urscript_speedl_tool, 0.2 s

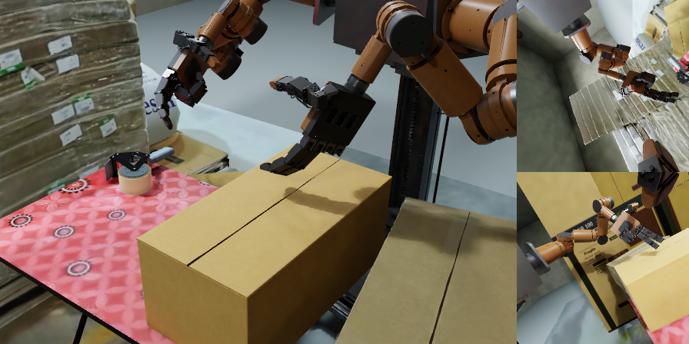R -139 569 1505, 71 2 -70, 24 -95 22, 150, tips -93 -45 167, -185 -207 111, -161 -230 107, -37 -90 42, -19 -109 35. L 53 519 1236, -67 -17 72, 5 96 27, 151, tips -96 46 167, -185 209 111, -161 232 108, -37 91 42, -18 109 35. Base. Camera 946, 0 49 87, 100 0 0

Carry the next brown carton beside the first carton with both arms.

speedl(in_tool([0.000, 0.000, 0.000, 0.00, 0.00, 0.00]), a=5) # right
rq_move(0) # right
set_thumb([0.000, 0.000, 0.000]) # right
set_index([0.000, 0.000, 0.000]) # right
set_middle([0.000, 0.000, 0.000]) # right
set_ring([0.000, 0.000, 0.000]) # right
set_little([0.000, 0.000, 0.000]) # right
speedl(in_tool([0.000, 0.000, 0.000, 0.00, 0.00, 0.00]), a=5) # left
rq_move(0) # left
set_thumb([0.000, 0.000, 0.000]) # left
set_index([0.000, 0.000, 0.000]) # left
set_middle([0.000, 0.000, 0.000]) # left
set_ring([0.000, 0.000, 0.000]) # left
set_little([0.000, 0.000, 0.000]) # left
set_base([-0.020, -0.033, -0.10])
